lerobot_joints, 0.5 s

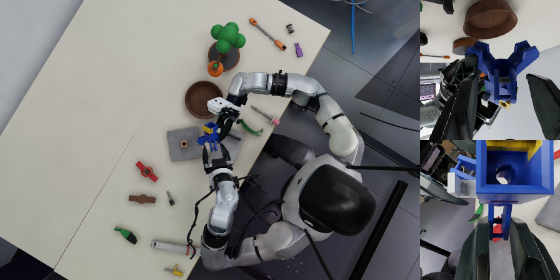R joints -67 -38 45 29 63 40 68, 293 13 136, -19 95 -23, 80 1 -60, 16. L joints -59 60 -20 -33 80 -71 -27, 288 50 171, 60 -52 -61, 74 66 16, 40. Camera 293 65 1083, 2 -3 -100, -83 -56 0
{"right_j1.pos": -66.6, "right_j2.pos": -38.4, "right_j3.pos": 44.8, "right_j4.pos": 28.7, "right_j5.pos": 62.7, "right_j6.pos": 39.9, "right_j7.pos": 67.9, "right_grip.pos": 20, "left_j1.pos": -58.8, "left_j2.pos": 59.6, "left_j3.pos": -19.5, "left_j4.pos": -33.2, "left_j5.pos": 79.9, "left_j6.pos": -70.9, "left_j7.pos": -27.1, "left_grip.pos": 49}

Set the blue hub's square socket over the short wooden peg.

{"right_j1.pos": -66.6, "right_j2.pos": -38.4, "right_j3.pos": 44.8, "right_j4.pos": 28.7, "right_j5.pos": 62.7, "right_j6.pos": 39.9, "right_j7.pos": 67.8, "right_grip.pos": 2, "left_j1.pos": -58.8, "left_j2.pos": 59.6, "left_j3.pos": -19.8, "left_j4.pos": -33.2, "left_j5.pos": 80.2, "left_j6.pos": -70.7, "left_j7.pos": -27.2, "left_grip.pos": 5}
